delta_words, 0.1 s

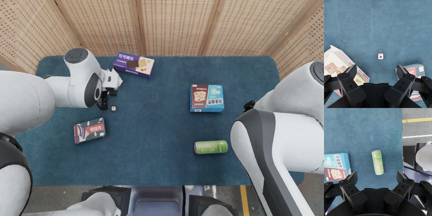R 267 554 130, 2 100 -3, -9 -3 -100, 85. L -251 753 336, 0 100 1, -1 1 -100, 84. Camera 866, 0 93 36, 100 0 0

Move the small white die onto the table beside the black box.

L up 9 near 11 tipnear 1 open 1
